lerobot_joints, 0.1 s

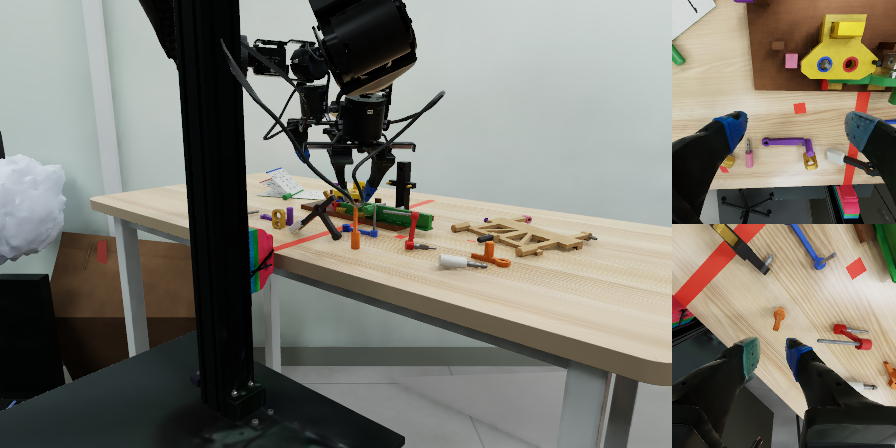R joints -8 34 -27 113 25 17 -74, 179 -115 87, 14 20 -97, 77 -63 -2, 21. L joints -46 -22 56 71 -49 32 78, 343 102 110, 14 -1 -99, -10 -100 -1, 86. Camera -400 -547 230, 75 61 -25, 63 -77 0
{"right_j1.pos": -7.9, "right_j2.pos": 34.0, "right_j3.pos": -27.0, "right_j4.pos": 113.1, "right_j5.pos": 25.4, "right_j6.pos": 17.4, "right_j7.pos": -73.8, "right_grip.pos": 22, "left_j1.pos": -45.6, "left_j2.pos": -22.0, "left_j3.pos": 56.2, "left_j4.pos": 70.6, "left_j5.pos": -48.8, "left_j6.pos": 31.9, "left_j7.pos": 78.5, "left_grip.pos": 91}

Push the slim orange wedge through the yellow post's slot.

{"right_j1.pos": -4.5, "right_j2.pos": 37.0, "right_j3.pos": -30.5, "right_j4.pos": 110.0, "right_j5.pos": 27.0, "right_j6.pos": 22.0, "right_j7.pos": -70.5, "right_grip.pos": 21, "left_j1.pos": -45.6, "left_j2.pos": -22.0, "left_j3.pos": 56.2, "left_j4.pos": 70.6, "left_j5.pos": -48.8, "left_j6.pos": 31.9, "left_j7.pos": 78.5, "left_grip.pos": 91}
